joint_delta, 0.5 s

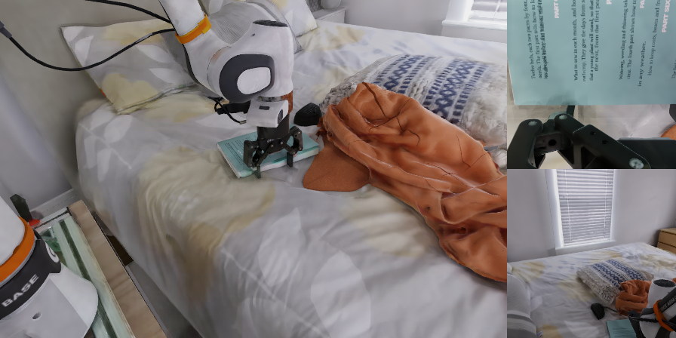R joints 21 37 -11 -125 21 157 97, 516 80 13, -6 2 -100, 97 -25 -6, 88. Camera 128 -383 489, 46 65 -61, 76 -64 -12

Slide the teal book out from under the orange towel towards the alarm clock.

R588567488635495430638501
